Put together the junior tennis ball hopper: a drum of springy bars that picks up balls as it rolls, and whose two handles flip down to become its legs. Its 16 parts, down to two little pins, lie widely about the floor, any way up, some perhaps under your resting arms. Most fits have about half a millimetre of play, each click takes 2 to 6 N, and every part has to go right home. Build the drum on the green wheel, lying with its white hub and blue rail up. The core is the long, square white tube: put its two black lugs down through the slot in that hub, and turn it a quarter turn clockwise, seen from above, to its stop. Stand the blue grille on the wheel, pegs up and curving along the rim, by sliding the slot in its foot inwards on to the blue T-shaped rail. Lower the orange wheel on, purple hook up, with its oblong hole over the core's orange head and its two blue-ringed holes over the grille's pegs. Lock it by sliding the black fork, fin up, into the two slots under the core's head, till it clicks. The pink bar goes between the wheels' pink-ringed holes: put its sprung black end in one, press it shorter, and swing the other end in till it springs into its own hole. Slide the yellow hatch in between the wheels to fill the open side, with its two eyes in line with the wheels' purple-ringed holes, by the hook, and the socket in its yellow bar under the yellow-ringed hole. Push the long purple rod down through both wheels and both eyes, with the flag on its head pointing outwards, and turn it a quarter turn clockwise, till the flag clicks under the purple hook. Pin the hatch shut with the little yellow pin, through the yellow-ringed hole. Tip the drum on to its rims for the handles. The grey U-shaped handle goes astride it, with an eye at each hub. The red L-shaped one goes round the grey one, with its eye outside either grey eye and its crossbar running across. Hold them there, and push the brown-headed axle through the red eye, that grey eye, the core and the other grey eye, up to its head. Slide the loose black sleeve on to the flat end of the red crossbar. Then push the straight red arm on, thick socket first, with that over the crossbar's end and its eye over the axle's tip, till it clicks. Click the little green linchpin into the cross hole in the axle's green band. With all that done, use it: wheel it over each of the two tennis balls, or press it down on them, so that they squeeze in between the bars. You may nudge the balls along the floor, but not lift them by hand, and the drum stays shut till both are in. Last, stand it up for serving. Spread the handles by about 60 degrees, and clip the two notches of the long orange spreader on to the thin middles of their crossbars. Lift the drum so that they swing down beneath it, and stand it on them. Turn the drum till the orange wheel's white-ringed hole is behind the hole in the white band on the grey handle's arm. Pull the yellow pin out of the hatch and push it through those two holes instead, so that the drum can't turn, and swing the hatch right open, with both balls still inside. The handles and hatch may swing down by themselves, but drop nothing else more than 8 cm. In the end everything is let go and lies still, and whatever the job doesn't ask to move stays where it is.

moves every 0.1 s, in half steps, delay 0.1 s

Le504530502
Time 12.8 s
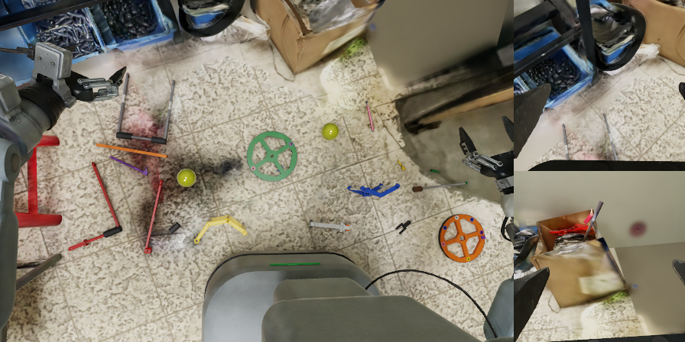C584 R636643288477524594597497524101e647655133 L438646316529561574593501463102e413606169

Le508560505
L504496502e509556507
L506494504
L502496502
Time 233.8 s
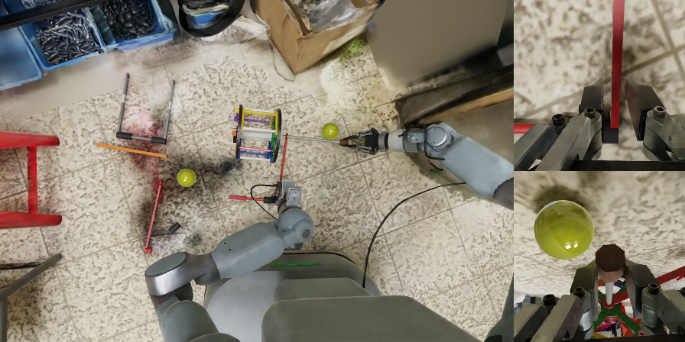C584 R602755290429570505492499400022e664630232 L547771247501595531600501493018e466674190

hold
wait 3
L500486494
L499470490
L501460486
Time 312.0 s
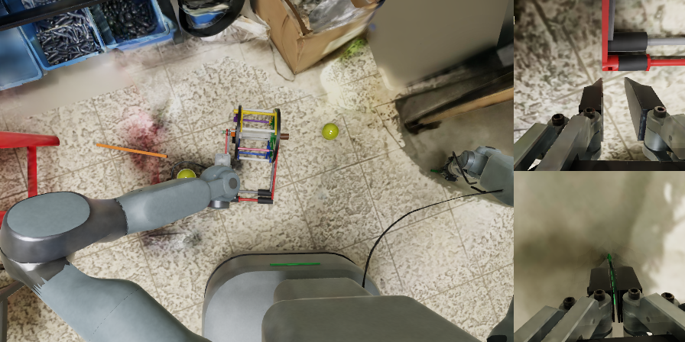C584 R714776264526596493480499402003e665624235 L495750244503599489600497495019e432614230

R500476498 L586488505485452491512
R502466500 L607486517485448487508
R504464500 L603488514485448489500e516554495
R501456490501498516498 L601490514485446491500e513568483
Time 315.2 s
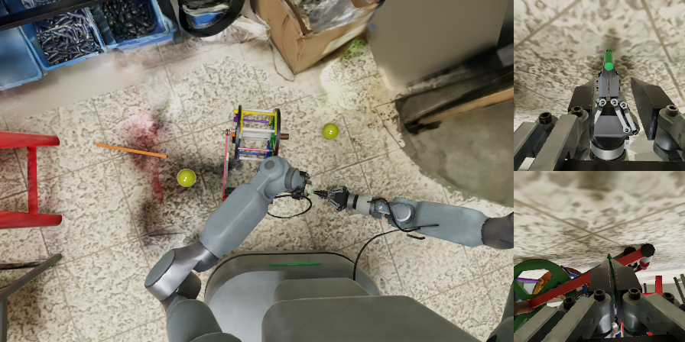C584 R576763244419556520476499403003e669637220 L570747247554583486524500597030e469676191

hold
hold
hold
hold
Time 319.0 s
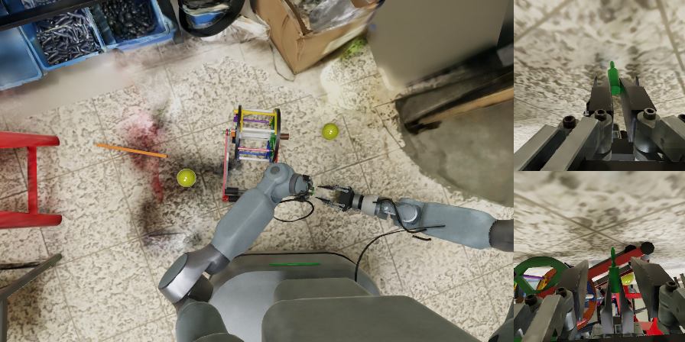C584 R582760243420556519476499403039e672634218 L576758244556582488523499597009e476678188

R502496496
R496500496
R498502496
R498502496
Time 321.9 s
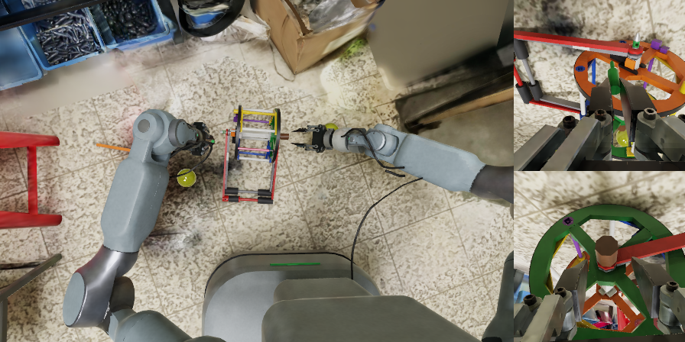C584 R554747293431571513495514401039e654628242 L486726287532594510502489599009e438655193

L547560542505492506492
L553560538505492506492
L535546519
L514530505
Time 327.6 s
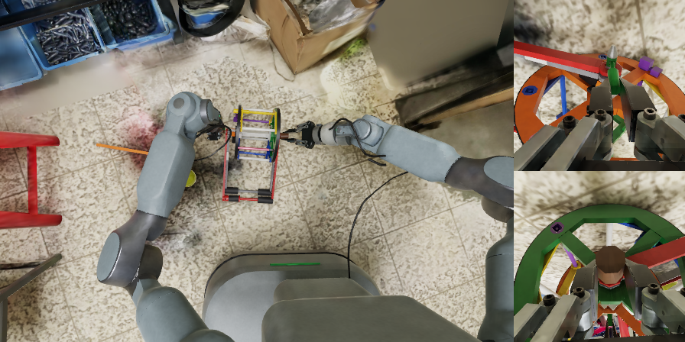C584 R547754295431572506495503400022e644634246 L494745298527596506496495600009e450660208

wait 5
L498502500
hold
R498500500 L496502500
L494504500
L496506500
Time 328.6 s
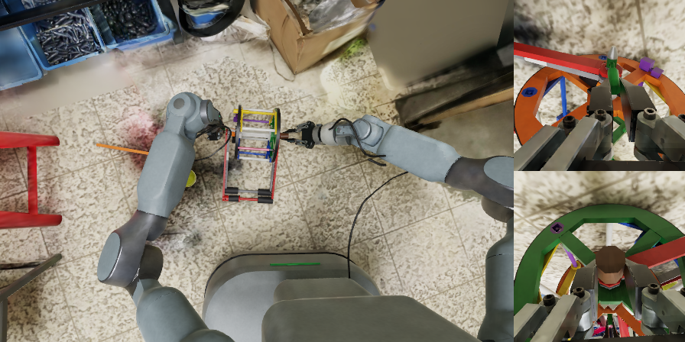C584 R547754295431572506495503400022e644634246 L494746298527596506496495600009e450660208

L496506500
L496508500
L496508500
L496508500
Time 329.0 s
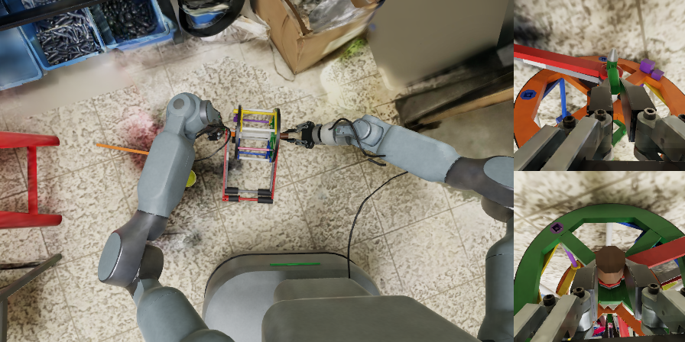C584 R546754295431572506495503400022e644634246 L494747298527596506496495600009e450661208

L496508500
L496508500
L496506500
L498506500
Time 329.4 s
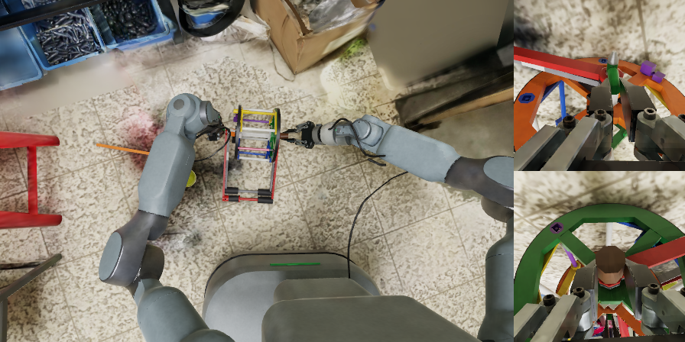C584 R546754295431572506495503400022e644634246 L494748298527596506496495600009e451661208

L498508500
L498506500
hold
hold
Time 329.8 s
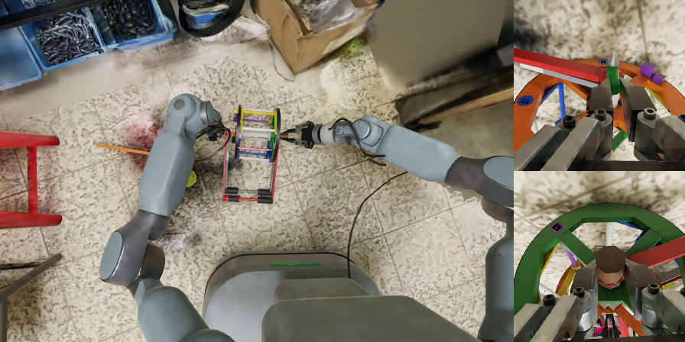C584 R546754295431572506495503400022e643634246 L494749298527596506496495600009e451661208

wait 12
L498504498
L498504498
L498506498
L498506498
L498506498
L498506498
L498506498
L498506498
L498506498
L498506498
L498506498
L498506498
L498506498
L498506498
L498506498
L498506498
L498506498
L498506496
L498506496
L498504498
L498502498
R498500500500500500514 L498502496498500500514
R498500500500500500513 L498502496498500500514
R500500500500500500511 L498502498500500500511
hold
R502500504
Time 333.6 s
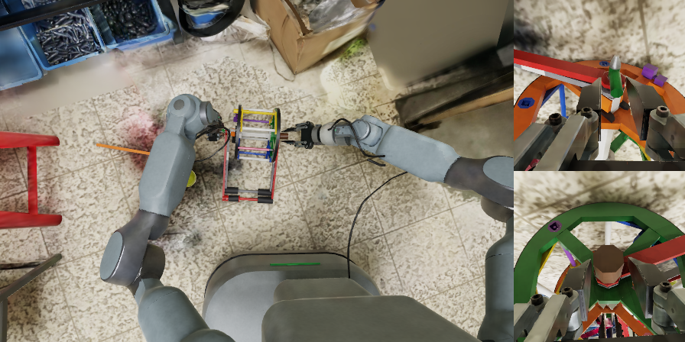C584 R546754294430572505496503400033e644634246 L494749297527596505496496600021e451661208

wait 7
R512490499 L494484500
R522478498 L490470499
R532470499 L488460499
R530468496 L492458499
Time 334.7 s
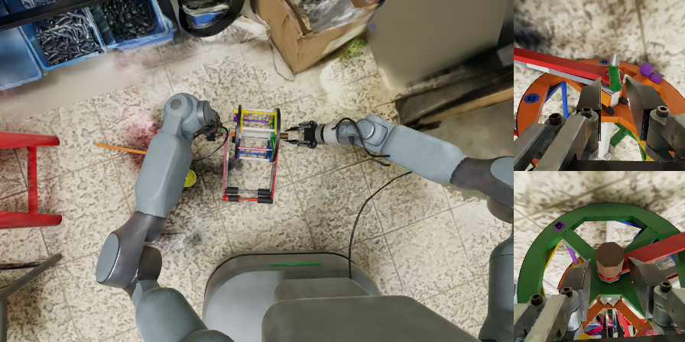C584 R549751295430572506495503400033e647632245 L492745297527596505496495600021e449660207

R525454494498512500500 L495452514509506507540
R521438494496524502500 L500446526519510514540
R505416490492540503500 L513440543534516521540
R493402489490550503500 L522442556544522526540
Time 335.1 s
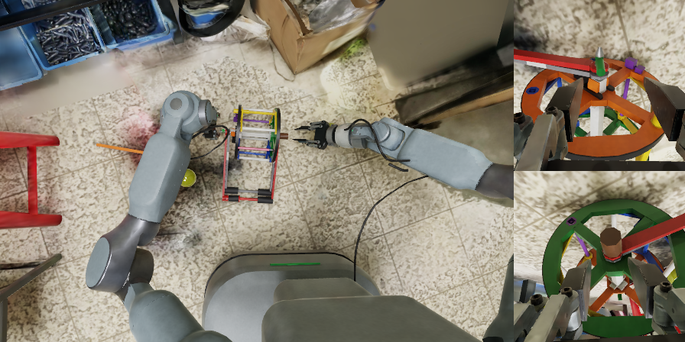C584 R556742295433573514480501402033e657626241 L491735301520597515501485599057e445657206

R482404476492550505500e553466462 L528450546544524526533
R482414474492548505500e541478467 L527456540544522528519e483488489
R487440459490546505500 L524466532540528523506e479488482
R490456453490548505500 L528474526539536519500
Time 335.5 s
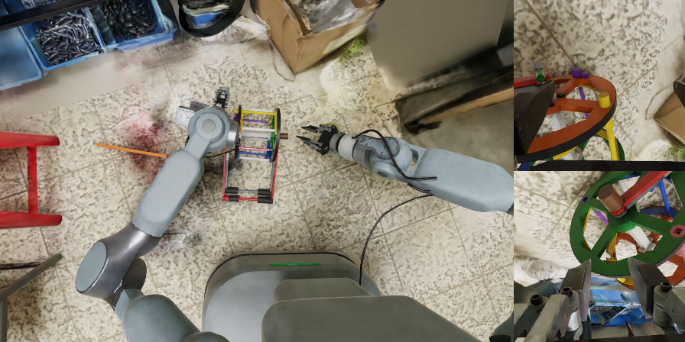C584 R555723293443573538440494421033e667622233 L495723314506588548526453584095e441655203

R491480433488548503500 L518482520539534519500
R490486429488548503500 L521490512537536517500
R490494429486550503500 L521494510537536517500
R487494435488550503500 L515498509539534519500
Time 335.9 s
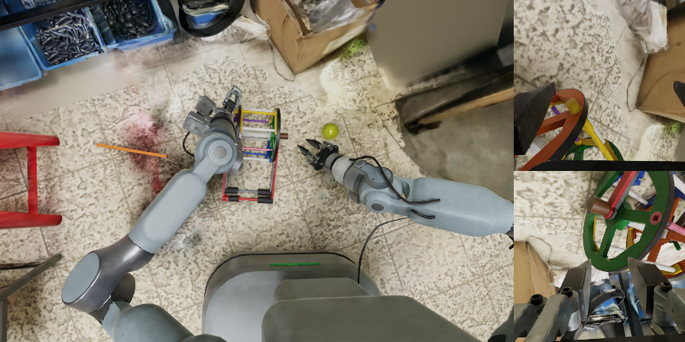C584 R556721283458576549416488447033e668628229 L498719319509573568550437560095e437652198

R488494445488550505500 L520504504533540517500
R492498453483550507500e455552510 L516508503527544516500
R493496465483552507500e451546514 L505506508527544516500
R494496473486552505500 L510508505527546516500
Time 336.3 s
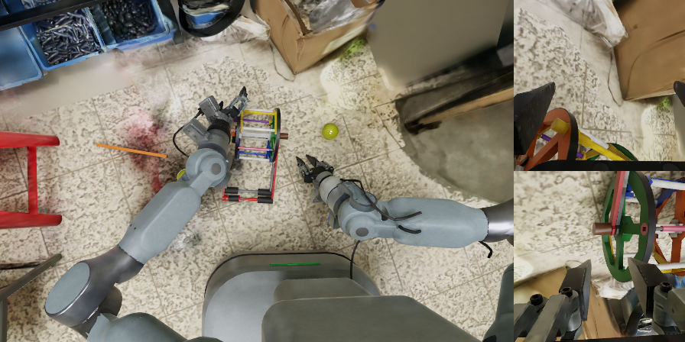C584 R556721273476581554403482485033e660639229 L503717322526555580571433523095e432648193

R504498476486550505500 L507508507529546516500
R516500481486550505500 L505508508529544514500e498496504
R539500489483550509500 L501510508523546516500e501498516
R551500492483548513500e519496485 L503510508517548517500
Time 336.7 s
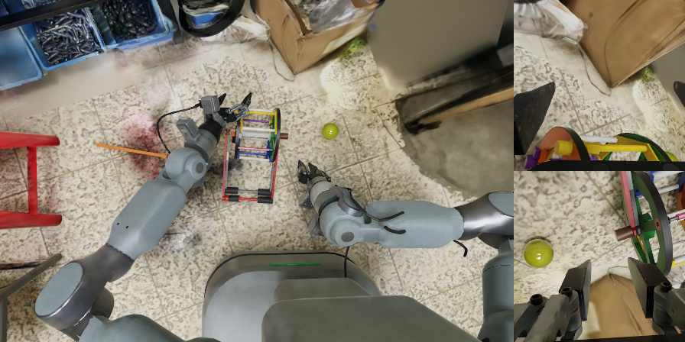C584 R559721268494587549407478528033e654647228 L508717322553541574578442477095e430645196

R580498500483550511500e542482475 L503504512515548517500
R590496503483550513500 L505506512515550517500
R598496504483552513500 L507506511515550517500
R598498502483552513500 L505508512515550517500
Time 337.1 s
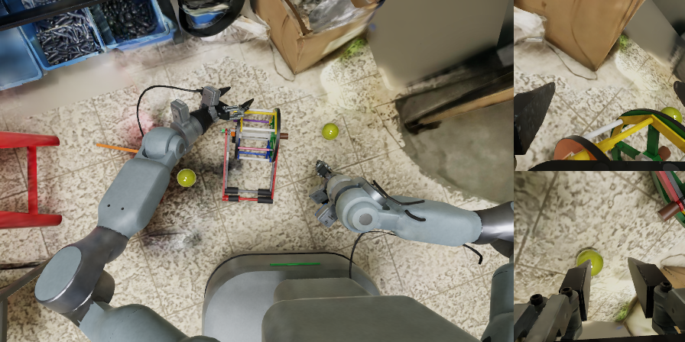C584 R574721267502592538423477560033e661644223 L511717323572540557570454445095e431643204

R596496506482552519500 L505508510510550521500
R598496506484550523500 L503508510506548525500
R604496508484550523500 L505504508502548526500
R604498506484550523500 L510506505498546528500
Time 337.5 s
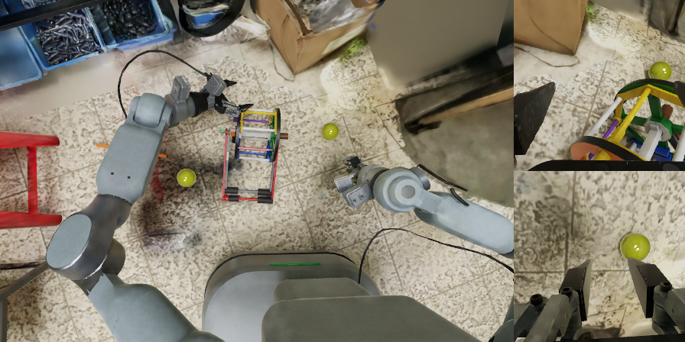C584 R593721267498597524454478586033e673638209 L513718322582550529549467419095e438640220

R614498509486546523500 L510504503498546528500e557476587
R622500506486544523500 L510506501498548528500e569474590
R632500509488540521500 L510506499496546530500
R632502507492532521500 L507506493493542534500
